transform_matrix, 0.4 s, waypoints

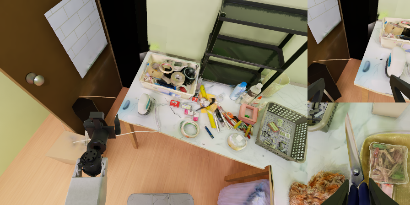R 182 -702 117, 52 -16 -84, -28 -96 1, 26. L 455 258 248, 94 2 -33, 1 -100 -3, 89. Base. Camera 162 60 835, 53 -1 -85, 0 -100 1
right matrix: 0.808 -0.285 0.515 0.182 -0.234 -0.959 -0.163 -0.702 0.540 0.012 -0.841 0.117; gripper: 0.026
left matrix: 0.331 0.012 0.944 0.455 -0.028 -0.999 0.023 0.258 0.943 -0.034 -0.330 0.248; gripper: 0.089
base: 0.000 0.000 0.000

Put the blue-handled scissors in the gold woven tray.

right matrix: 0.778 -0.400 0.485 0.139 -0.340 -0.917 -0.210 -0.737 0.529 -0.001 -0.849 0.097; gripper: 0.000
base: 0.000 0.000 -0.001
